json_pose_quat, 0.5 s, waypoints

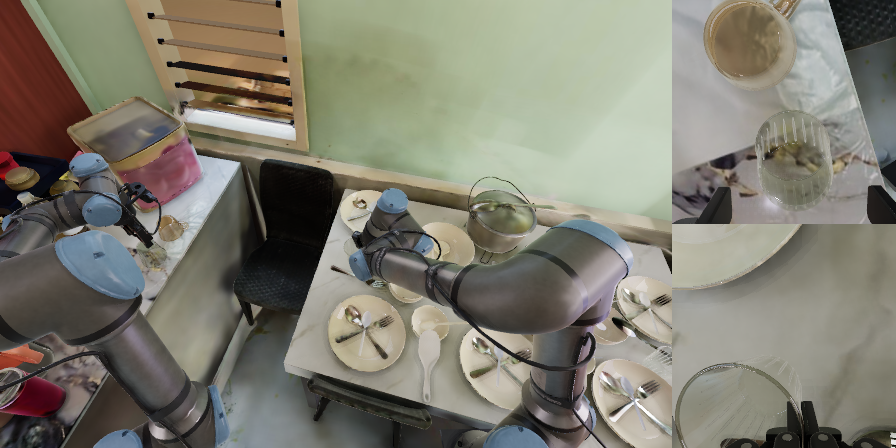R 587 -139 15, 11 16 -98, -55 -82 -19, 4. L 590 580 100, 0 0 -100, -55 -83 0, 88. Camera -42 -29 953, 63 -1 -78, -1 -100 1
{"right": {"position": [0.587, -0.139, 0.015], "rotation": [0.090, -0.952, 0.290, -0.029], "gripper": 0.004}, "left": {"position": [0.590, 0.580, 0.100], "rotation": [0.001, 0.957, -0.289, -0.002], "gripper": 0.088}}

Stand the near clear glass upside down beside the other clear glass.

{"right": {"position": [0.576, -0.136, 0.160], "rotation": [0.246, -0.925, 0.281, -0.072], "gripper": 0.000}, "left": {"position": [0.579, 0.489, 0.197], "rotation": [0.208, 0.934, -0.282, -0.065]}}
